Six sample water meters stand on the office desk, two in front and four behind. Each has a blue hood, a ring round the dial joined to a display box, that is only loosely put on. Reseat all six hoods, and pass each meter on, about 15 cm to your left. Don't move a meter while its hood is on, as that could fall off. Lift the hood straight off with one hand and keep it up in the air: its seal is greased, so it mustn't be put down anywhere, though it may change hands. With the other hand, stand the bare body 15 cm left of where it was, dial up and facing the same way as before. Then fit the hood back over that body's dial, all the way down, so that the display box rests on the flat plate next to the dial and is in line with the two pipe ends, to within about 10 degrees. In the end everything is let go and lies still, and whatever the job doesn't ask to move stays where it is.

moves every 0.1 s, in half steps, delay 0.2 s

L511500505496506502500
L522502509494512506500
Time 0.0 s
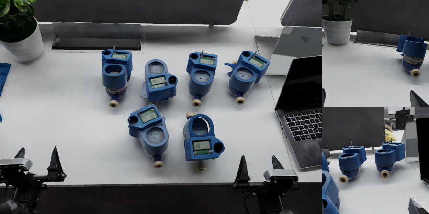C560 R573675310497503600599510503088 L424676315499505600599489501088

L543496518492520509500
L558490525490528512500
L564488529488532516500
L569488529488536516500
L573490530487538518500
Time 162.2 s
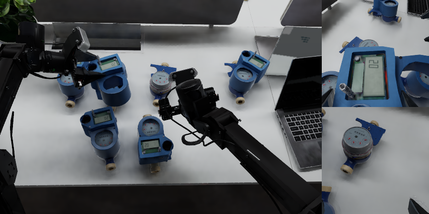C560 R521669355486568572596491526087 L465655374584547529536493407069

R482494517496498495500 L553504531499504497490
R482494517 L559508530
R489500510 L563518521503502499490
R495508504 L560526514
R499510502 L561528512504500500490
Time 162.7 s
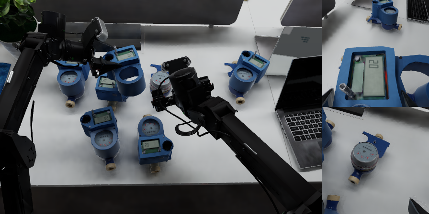C560 R517664358486567573596491527087 L477657380585545525532492406069

R499508502 L563530509503502499490
R498508503 L565530510
R498508503 L562534511504500498490
R499506502 L556530509
L545520507
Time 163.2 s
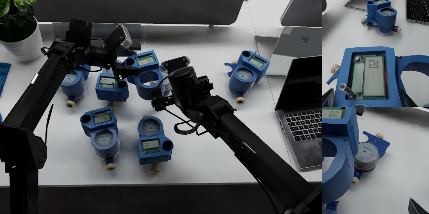C560 R517665358487568572596489528087 L493665381586545524530493405069

R496500502 L539514506504500500490
R497500501 L530512509
L520510510
L515504510
L514500509506500499490
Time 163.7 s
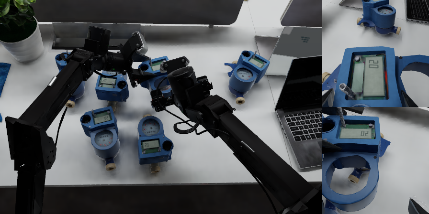C560 R517665359487569572595489528087 L501671382586545523529493405069

L514502509
L515502507
L516498505
L515498507506498499490
L509496508506498499490
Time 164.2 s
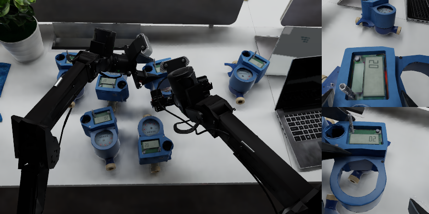C560 R517665359486568572595490528087 L504672382586545523529493404069

L502496508
L500498507
L500498507
L500496507
L498496506
L500496504
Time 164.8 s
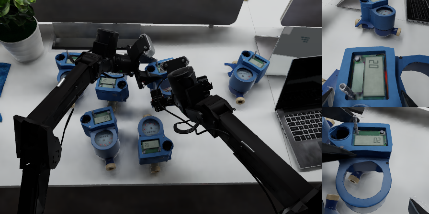C560 R517665359486568572595490528087 L505672382587544523529494404069

L501496503
hold
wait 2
R497518508498500503500
R495536516497500505500
R492554523496500507500
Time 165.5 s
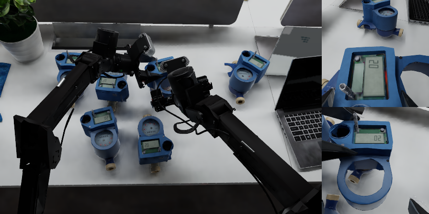C560 R516665359486568572595490528087 L505672383586544524529495405069

R493556526497500505500
R493538522
R493528522
R496522521
R497520519
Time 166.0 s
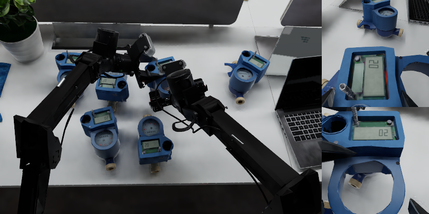C560 R515675364483569570596494529087 L506672383586544524529495405069

R497514517
R498510515
R496510514
R496510514
R498508511
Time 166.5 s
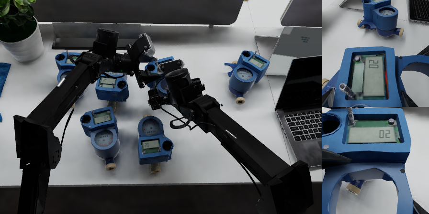C560 R514679367484569570596494528087 L505672383586544525530495405069

R497508508
R496508510
R497506508499498502479
R500504504499498502479
R499502502499498502480
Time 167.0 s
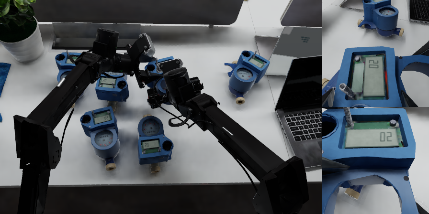C560 R514681369484569570596494528086 L505672383586544525530496405069

R499502502500498500480
R497502501500498500480
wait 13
L502500497498502499520
L501500498498502499520
L500502500500500500516
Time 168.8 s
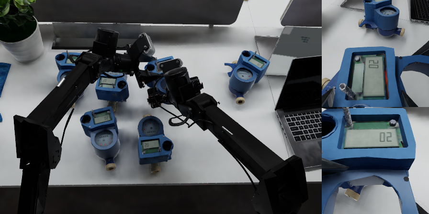C560 R514681370483569570595494529086 L505672383586544525530495405072

R503488502503506502490 L489518514502490508500
R503484507505506503490 L485522519501488510500
R503484507505504503490 L487516518502490508500
R501486506 L490512512501492506500
R501488503 L485496505
